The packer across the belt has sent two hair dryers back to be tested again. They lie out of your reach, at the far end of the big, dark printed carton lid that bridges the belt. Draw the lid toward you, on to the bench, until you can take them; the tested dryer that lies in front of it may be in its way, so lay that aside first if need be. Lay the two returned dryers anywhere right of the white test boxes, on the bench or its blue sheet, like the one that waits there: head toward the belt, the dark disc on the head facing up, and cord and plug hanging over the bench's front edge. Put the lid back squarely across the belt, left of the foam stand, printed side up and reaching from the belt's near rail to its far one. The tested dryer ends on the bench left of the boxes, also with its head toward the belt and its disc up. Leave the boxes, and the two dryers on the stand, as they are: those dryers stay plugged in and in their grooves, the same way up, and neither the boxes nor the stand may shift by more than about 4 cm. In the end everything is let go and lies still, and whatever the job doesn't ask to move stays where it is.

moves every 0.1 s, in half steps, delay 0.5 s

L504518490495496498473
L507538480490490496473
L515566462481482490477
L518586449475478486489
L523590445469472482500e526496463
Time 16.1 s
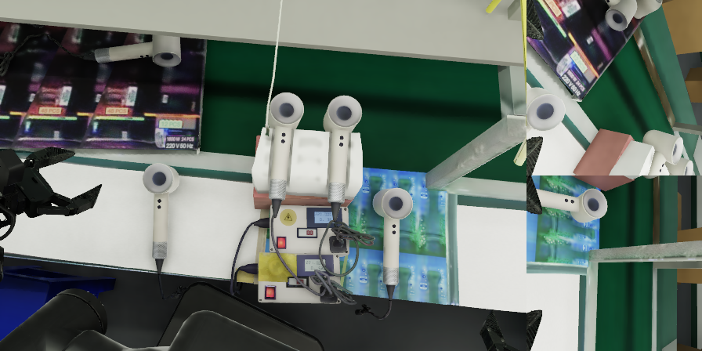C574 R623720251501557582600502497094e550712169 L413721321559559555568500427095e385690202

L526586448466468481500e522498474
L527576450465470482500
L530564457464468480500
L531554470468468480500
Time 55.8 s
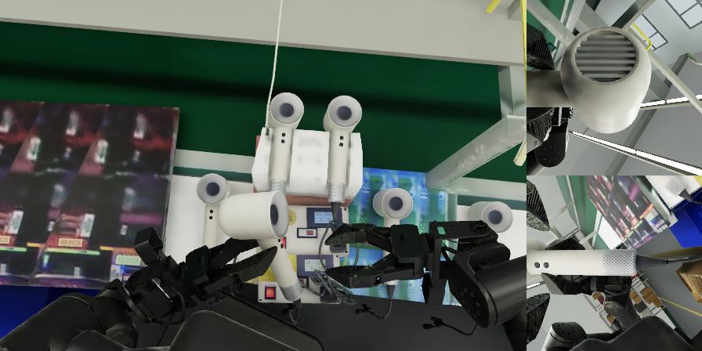C574 R525691269402520498489439421067e606665192 L509687276590473535509434426039e389688195

hold
hold
hold
hold
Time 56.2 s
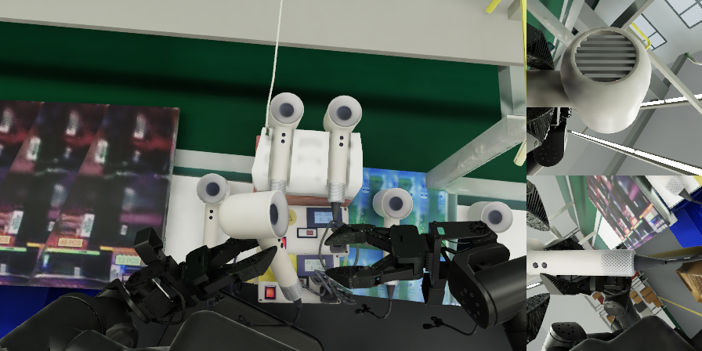C574 R525692268402520498489439421067e606665192 L509687276590473535509434426039e389688195

hold
hold
hold
hold
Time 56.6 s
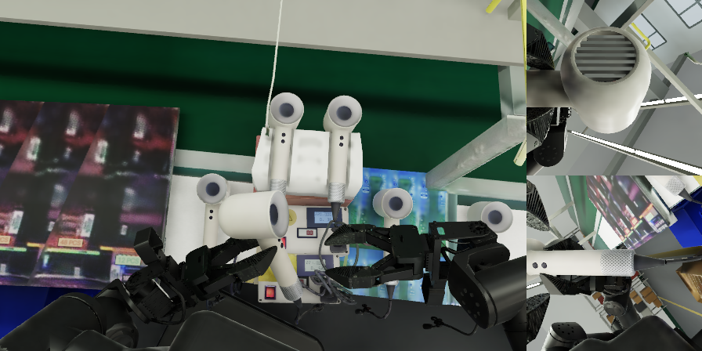C574 R525692268402520498489439422067e606665192 L509687276590473535509434426039e389688195

hold
hold
hold
hold
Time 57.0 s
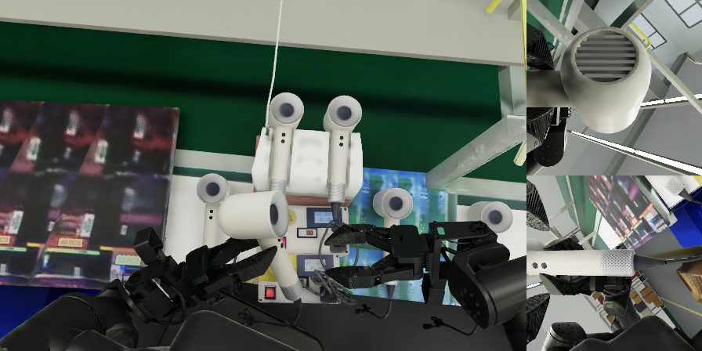C574 R525692268402520498489439422067e606665192 L509687276590473535509434426039e389688195

hold
hold
hold
hold
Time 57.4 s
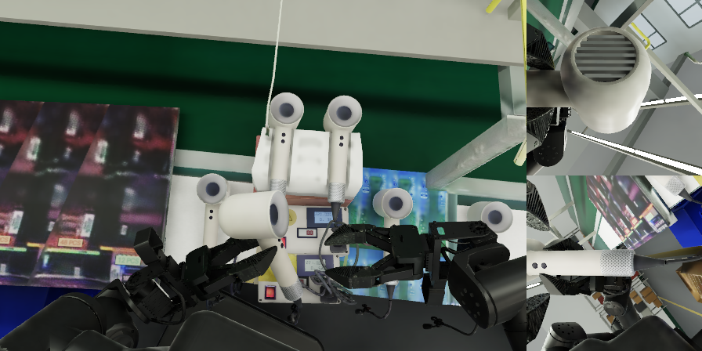C574 R525692268402520498489439422067e606665192 L509687276590473535509434426039e389688195

hold
hold
hold
hold
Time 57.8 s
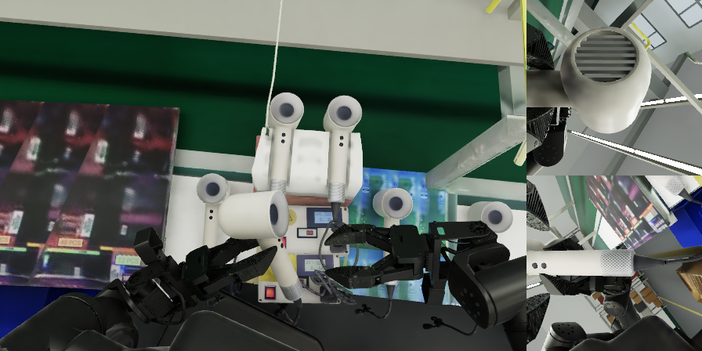C574 R525692268402520498489439422067e606665192 L509687276590473535509434426039e389688195

hold
hold
hold
hold
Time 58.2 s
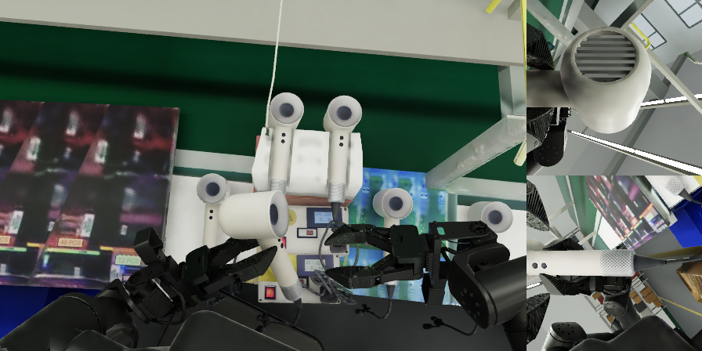C574 R525692268402520498489439422067e606665192 L509687276590473535509434426039e389688195

hold
hold
hold
hold
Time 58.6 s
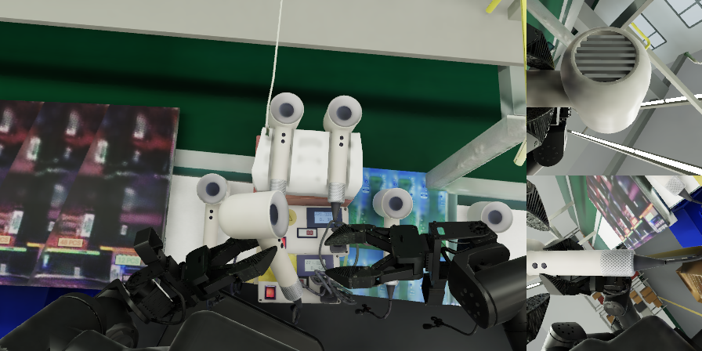C574 R525692268402520498489439422067e606665192 L509687276590473535509434426039e389688195

hold
hold
hold
hold
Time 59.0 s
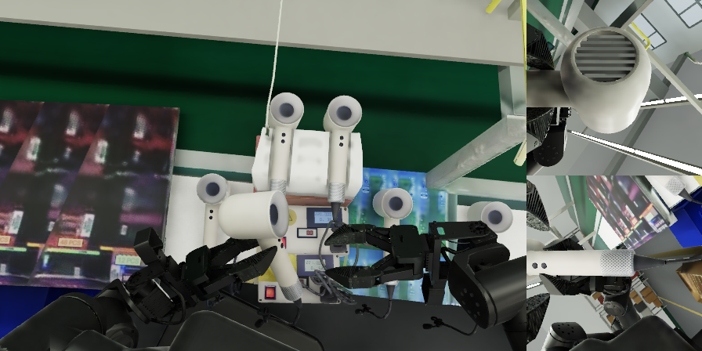C574 R525692268402520498489439422067e605665192 L509687276590473535509434426039e389688195

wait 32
R482504499
R465508499
R439512494500498504500
R422514493
R421514491
R430510492
R444508495
R453506495
R474504495501498502460
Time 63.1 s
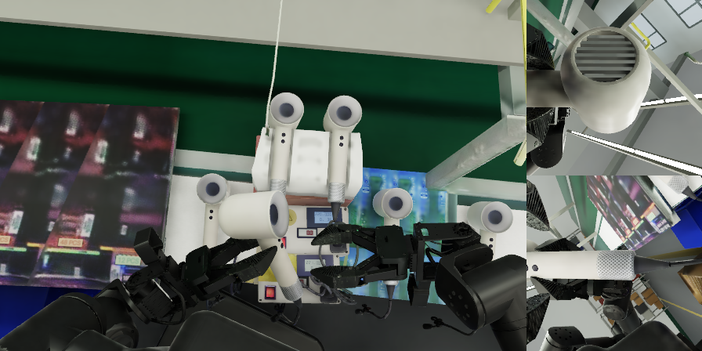C574 R517694269402520499489439421067e605667193 L509687276590473535509434426039e389688195

R490500496501498502460
R498500501500498500460
R498498501500498500460
R498498501500500500463
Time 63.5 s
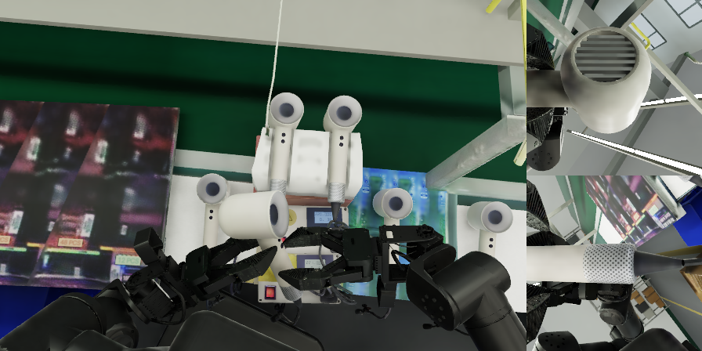C574 R504696268402519498489439421067e602672196 L509687276590473535509434426039e389688195

R499498498500500500463
R499498498500500500463
hold
hold
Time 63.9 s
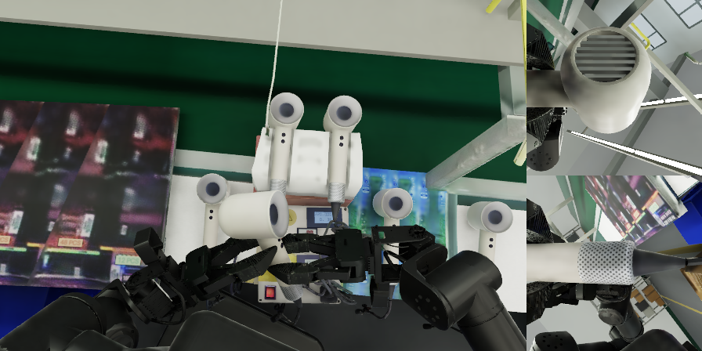C574 R502696268402519497490439421038e601673197 L509687276590473535509434426039e389688195

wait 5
L500500500500500500530
L500500500500500500530
L501502502500500500526
L499506503498500501512
L499506503
L500504500
L500504500
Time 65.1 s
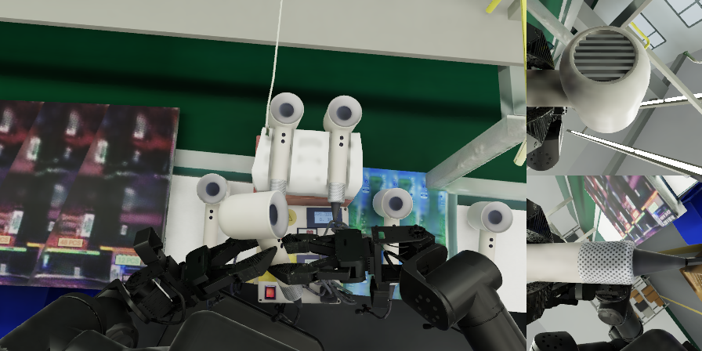C574 R502697267402519497490439422038e601673197 L509686276589472535509434425048e389688195

hold
L483508494
L467512488
L436524476
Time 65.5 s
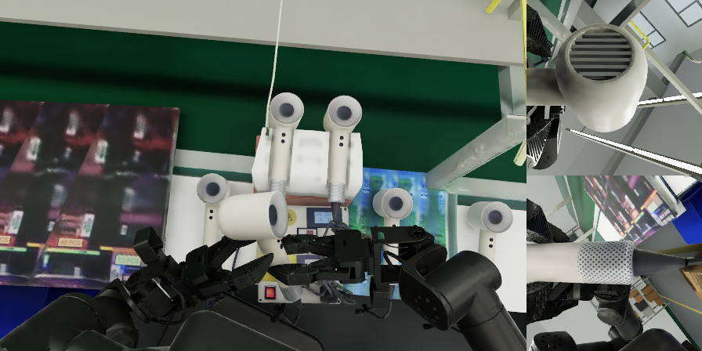C574 R501697267402519497490439422038e601673197 L509686276589472535508434426067e388687194

L415532466e454422482
R519506503499502498490 L395546465494492500464e464410469
R538512504498506494490 L385552467488486496464
R579526509495514487490 L379558474480476493472
R607534508492518481490 L380558480477468492489
R627542511491524478490 L380558482477466490500
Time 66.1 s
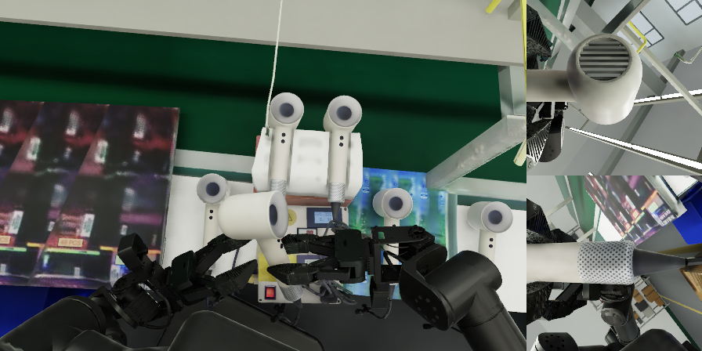C574 R502697267402519497490439422038e602673196 L500688272589471535508434425067e385680191

R636540510491524478490 L380558482476466488500e505460481
R639542508490524476490 L381558479476466488500e497468493
R640542510490524476490 L386556475476468488500
R638540511490524476490 L386556475478468489500
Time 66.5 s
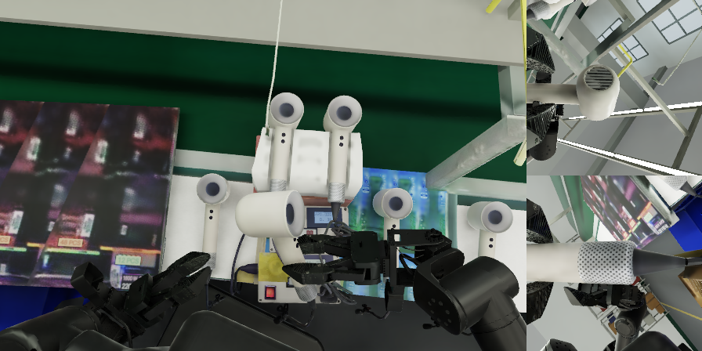C574 R512699268403524502483438424038e604669192 L476697267582470548513428432033e381664184

R640540510490526476490 L384554476478468489500
R637542509491526478490 L385556478478468489500e491490506
R637544507491524478490 L384554476480470489500e486494512
R632554507490526476490 L390556474480474489500
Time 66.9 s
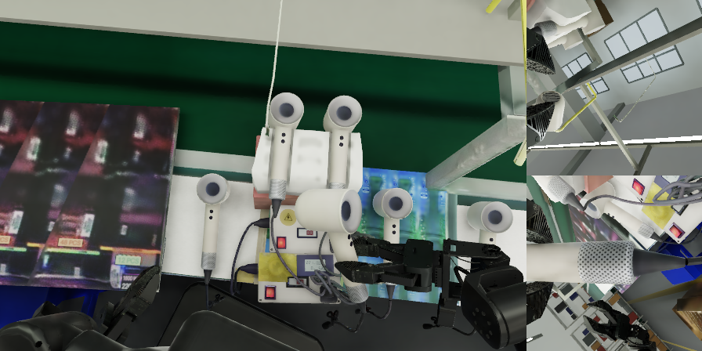C574 R541709271410541517459438433038e607660182 L448709263562473574520415452032e384656179

R629560508489528474490 L387556472481472490500
R621574507486530471490 L385554473481472490500
R613584508486532471490 L387556472481472490500e489504511
R588602505486534471490 L387554472484472492500e486508514
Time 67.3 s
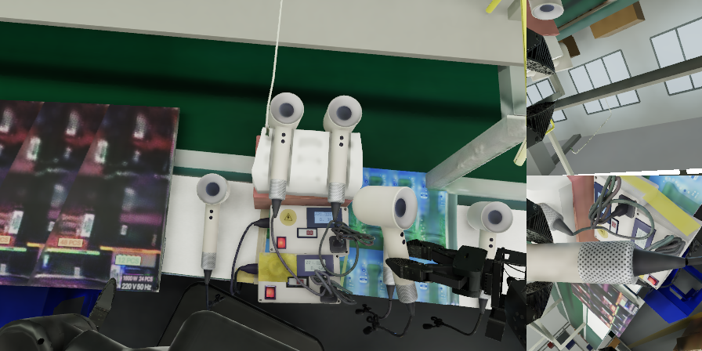C574 R566716273421554527441442444038e608656179 L426719260542479588522408468032e384653178

R572618501485536469490 L392556473483474490500
R549624497484532472490e486548508 L390556474483474490500
R539624499485530474490e484558513 L388556474483474490500
R518602501491522482490 L388556474483474490500
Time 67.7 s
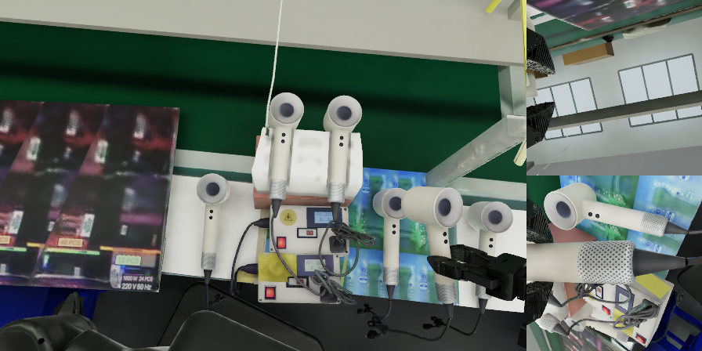C574 R592730275440571537421452463038e608656178 L402731254521490597518403486032e383653179

R506580500494512490490 L388558474484474492500
R507562508495508493490 L399572491486478493500
R507558508496504495490 L412586508488480492500
R504558509 L454588536493488494500
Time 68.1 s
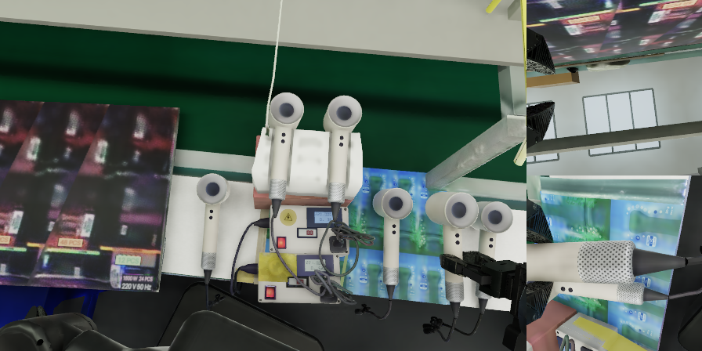C574 R607752277468585542405470489038e607662181 L378742248500503600511401502032e381655181

R503556512 L491586553
R502550510 L506566547
R502542510 L505546535
R502524506499500498531 L502522516
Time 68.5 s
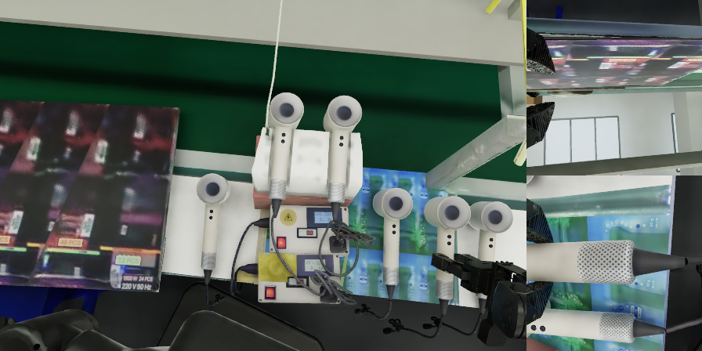C574 R609768278478589541403477499038e604670184 L356756244482515597503401516032e380662185

R503508501499500498531 L503508507
R506502500499500498528
R504504494497500499513
R503506492
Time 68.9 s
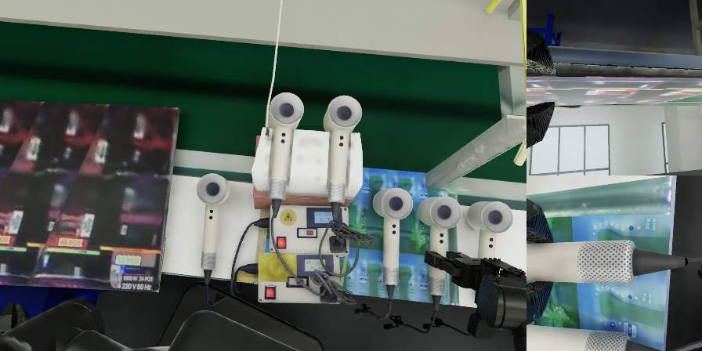C574 R609778281479589541403477500038e601675189 L352771251479517596501402518032e381675191

R503506492
R504506494
R502504495
R504486490
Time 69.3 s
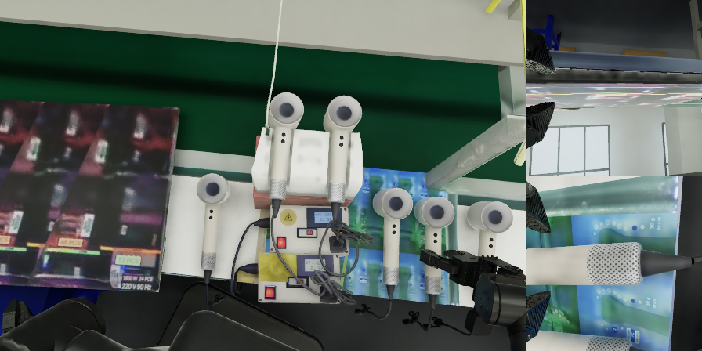C574 R609779282479588541403477500065e600677191 L352773253479517596501402518032e382678192

R507472484
R519444473
R525426462
R532418457
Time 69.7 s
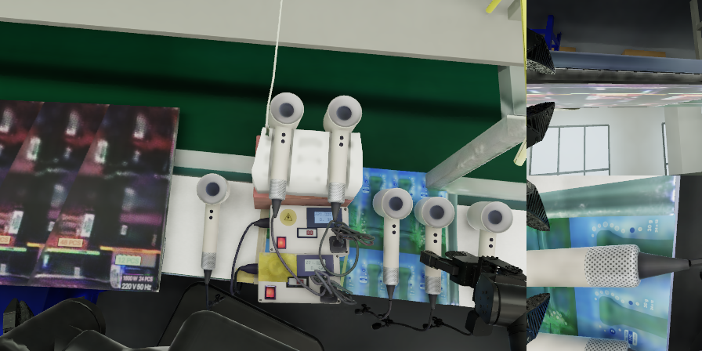C574 R610780282479589541403477500067e600676191 L352773253479517596500402518032e382678192

R530420457
R523440467
R517460478
R506480489
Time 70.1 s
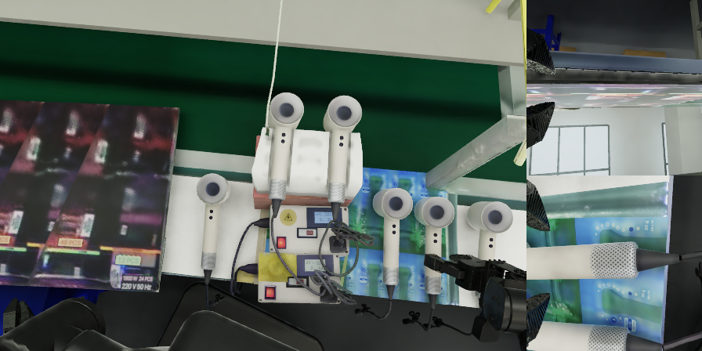C574 R611770277478589540403476499067e603671185 L352773253479517596500402518032e382678192

R504494494
hold
hold
hold
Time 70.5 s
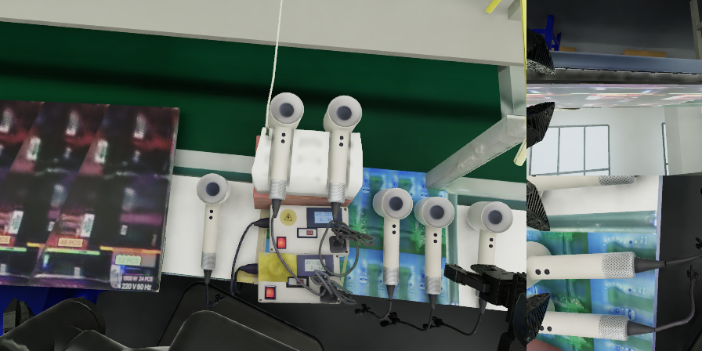C574 R615758271479589540403477500067e606663178 L352773253479517596500402518032e382678192

hold
hold
hold
hold
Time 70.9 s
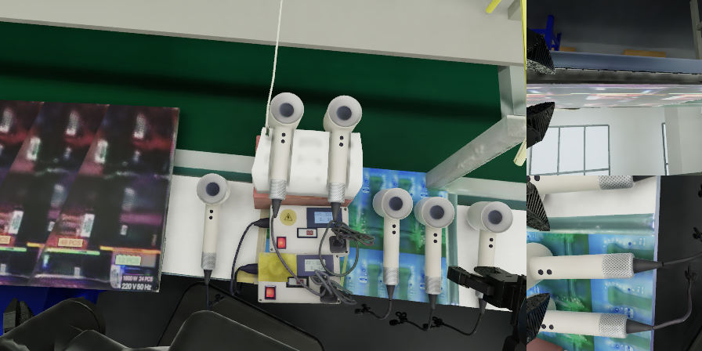C574 R616757270479589540403477500067e607662177 L352773253479517596500402518032e382678192

hold
hold
hold
hold
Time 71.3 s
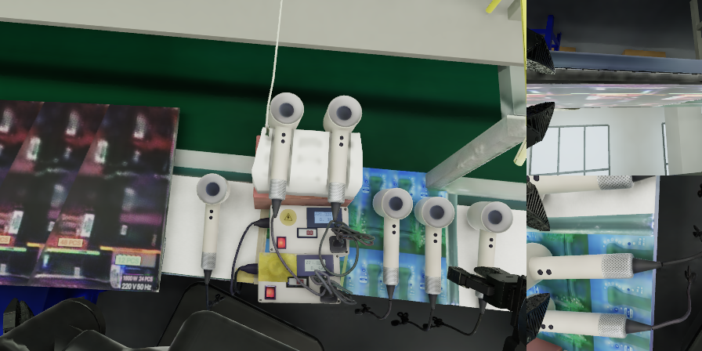C574 R616757270479589540403477500067e607662177 L352773253479517596500402518032e382678192

hold
hold
hold
hold
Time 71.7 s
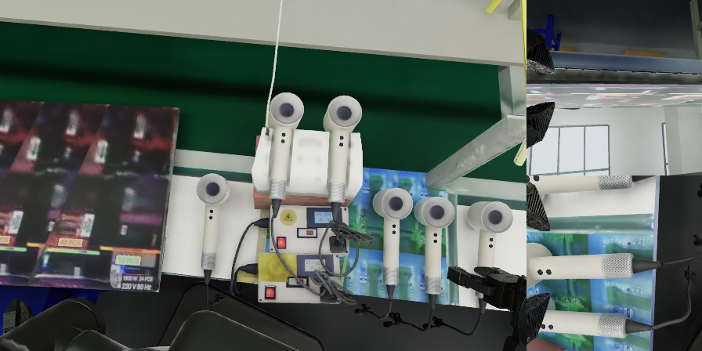C574 R616757270479589540403477500067e607662177 L352773253479517596500402518032e382678192

hold
hold
hold
hold
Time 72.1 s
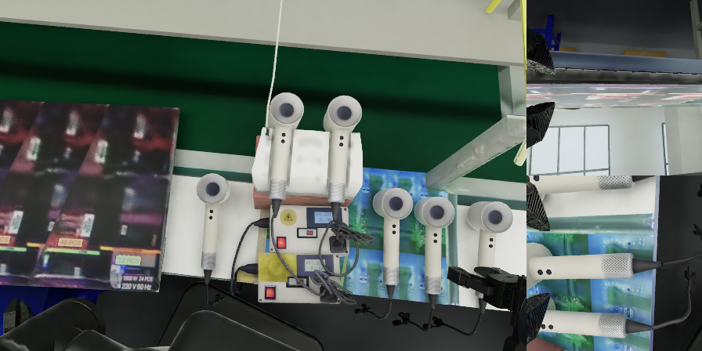C574 R616757270479589540403477500067e607662177 L352773253479517596500402518032e382678192

hold
hold
hold
hold
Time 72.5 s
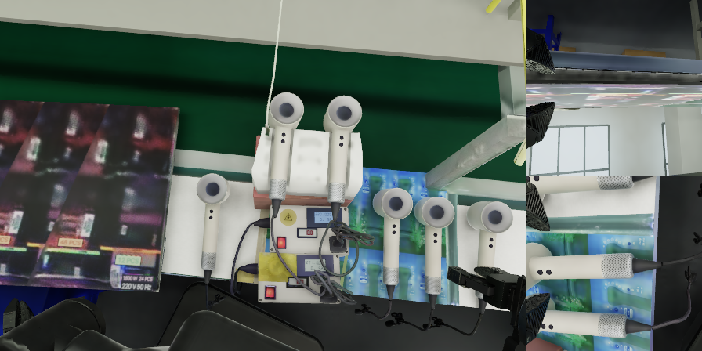C574 R616757270479589540403477500067e607662177 L352773253479517596500402518032e382678192

hold
hold
hold
hold
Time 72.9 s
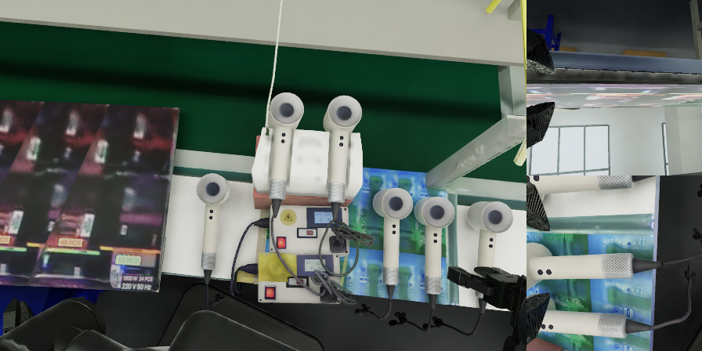C574 R616757270479589540403477500067e607662177 L352773253479517596500402518032e382678192

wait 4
L502502514
L502506532
L505508550
L504508559
L503506561
L503506561
L503506550
L502504542
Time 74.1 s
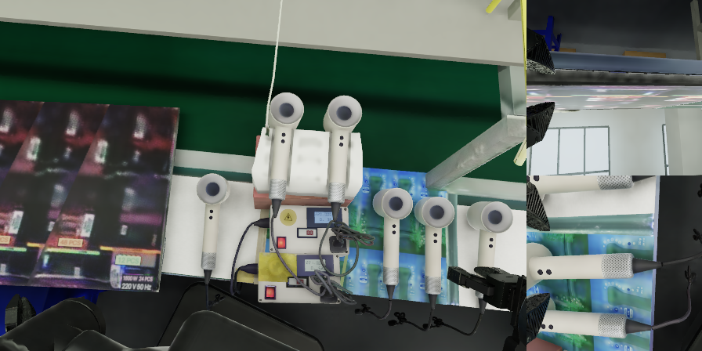C574 R616757270479589540403477500067e607662177 L353775258479518596500402519032e382678194

L501502523500498500468
L500498511501498502468
L500498500500500500478
L498506496497500499491
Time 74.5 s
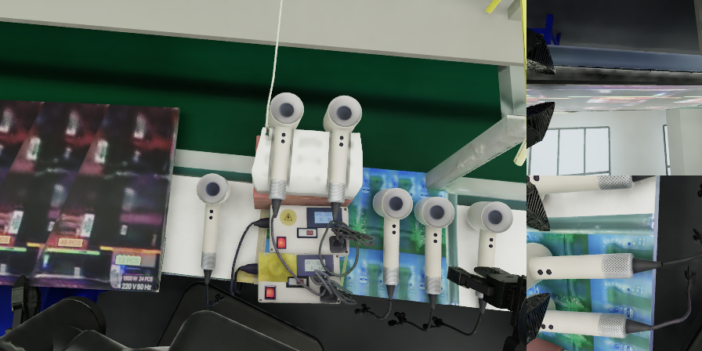C574 R616757270479589540403477500067e607662177 L353776268480518596500402518032e381680196

L500506496498500501491
L500506496498500501491
L500504496
L500504496
